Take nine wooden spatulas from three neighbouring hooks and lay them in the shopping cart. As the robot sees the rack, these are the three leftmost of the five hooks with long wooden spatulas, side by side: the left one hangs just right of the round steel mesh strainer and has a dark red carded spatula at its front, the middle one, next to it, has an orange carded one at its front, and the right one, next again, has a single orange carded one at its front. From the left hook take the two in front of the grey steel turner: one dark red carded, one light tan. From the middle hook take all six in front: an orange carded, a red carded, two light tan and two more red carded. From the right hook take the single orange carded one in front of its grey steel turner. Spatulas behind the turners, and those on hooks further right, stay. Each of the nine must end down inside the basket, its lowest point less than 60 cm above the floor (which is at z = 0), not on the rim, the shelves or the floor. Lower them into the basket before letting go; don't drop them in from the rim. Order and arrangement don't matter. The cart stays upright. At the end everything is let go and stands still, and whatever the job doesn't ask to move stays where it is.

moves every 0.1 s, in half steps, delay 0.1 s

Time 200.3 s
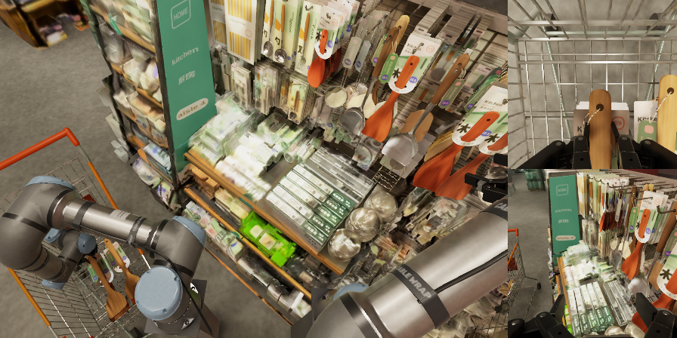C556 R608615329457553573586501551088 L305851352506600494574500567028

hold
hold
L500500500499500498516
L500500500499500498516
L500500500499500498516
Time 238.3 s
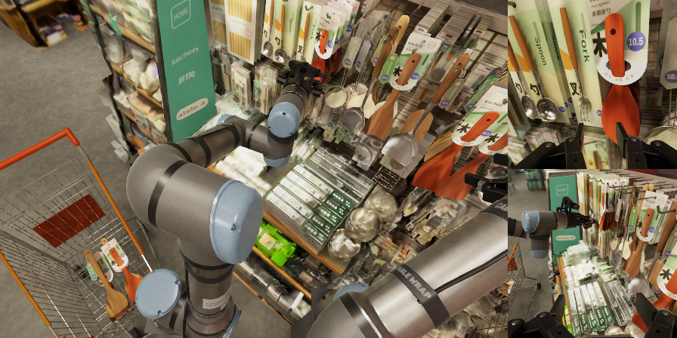C556 R608615329457553573586501551088 L544647440532526591593513464044

L679404359518532477500
L688394333520534474500
L650414362517528478500
L652410346516530476500
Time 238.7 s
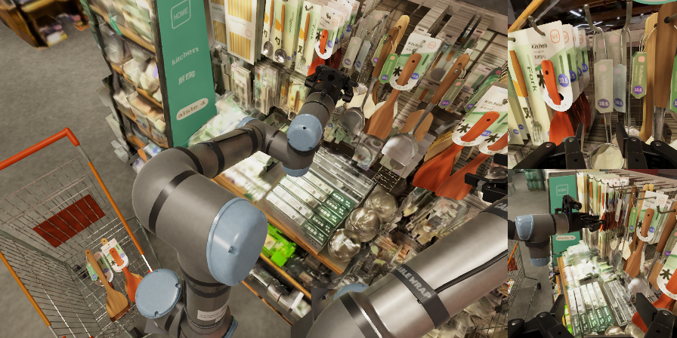C556 R608615329457553573586501551088 L565636424545516588588508454044

L639414345514530477500
L628418346512528477500
L610428360511526480500
L581444389509520485500
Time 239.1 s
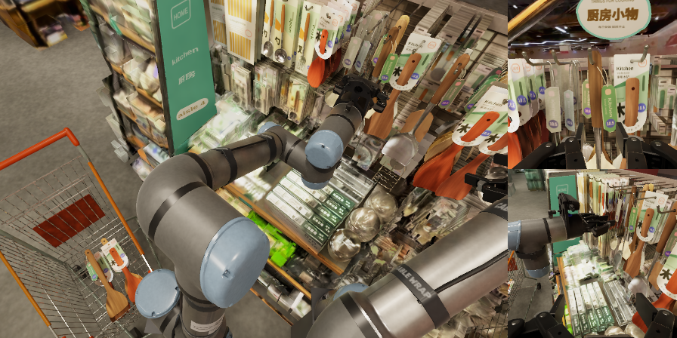C556 R608615329457553573586501551088 L582626407556506582583503444044

L553462425504512490500
L531476454504508494500
L516486476
L508490488
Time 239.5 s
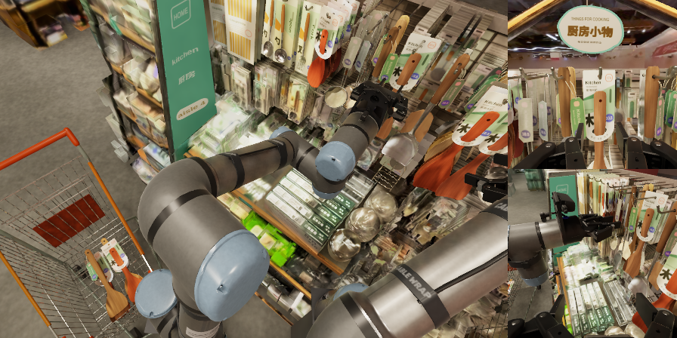C556 R608615329457553573586501551088 L590621396561501579579501439044

L504494494
L504496494
L503496497
L501498497
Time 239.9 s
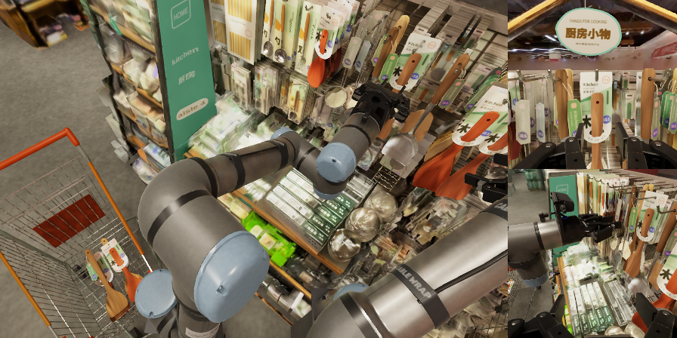C556 R608615329457553573586501551088 L590621395562500578578500438044

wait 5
L509500516498496501500
L534494549500490500500
L566492594500482500500
L597496631500474500500
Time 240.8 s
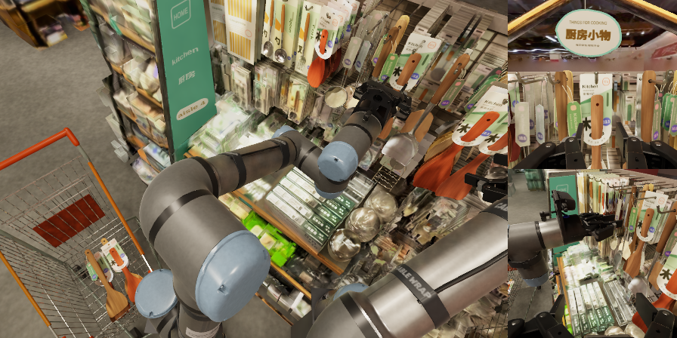C556 R608615329457553573586501551088 L592620397561500579579500439044

L614500650500468500500
L613508643500468500500
L593512617500472500500
L563514577500480500500
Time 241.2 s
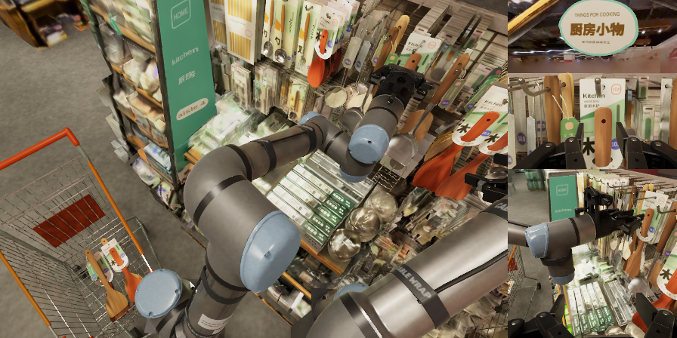C556 R608615329457553573586501551088 L604619413551499586586500449044

L539512546500488500500
L521510524500494500500
L512508512
L507506506
